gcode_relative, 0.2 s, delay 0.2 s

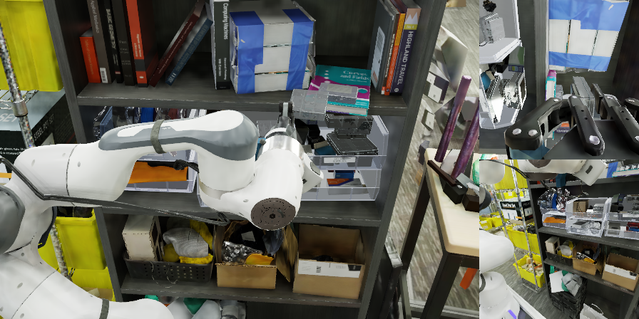R 462 -251 829, 100 -3 2, -2 3 100, 22. Camera -408 -273 1285, 82 12 -56, 15 -99 0

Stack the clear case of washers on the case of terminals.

G91 G1 X23.5 Y-9.3 Z0.9 A0.2 B0.1 C-0.7 S0.2
